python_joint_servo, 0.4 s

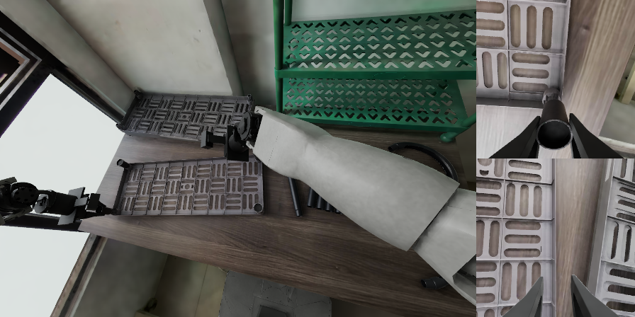R joints -52 -11 85 63 -13 -19 39, 577 198 78, 4 56 -83, 97 18 17, 25. L joints -16 89 -33 -93 17 5 39, 316 580 79, 3 -17 -98, -96 -26 1, 26. Camera 333 -2 623, 37 27 -89, 21 -96 -20
right.servo_j([-0.916, -0.200, 1.492, 1.093, -0.225, -0.330, 0.689])
right.gripper.move(0.025)
left.servo_j([-0.272, 1.551, -0.575, -1.616, 0.297, 0.093, 0.683])
left.gripper.move(0.026)

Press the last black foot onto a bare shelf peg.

right.gripper.move(0.026)
left.servo_j([-0.269, 1.541, -0.571, -1.603, 0.286, 0.086, 0.685])
left.gripper.move(0.000)
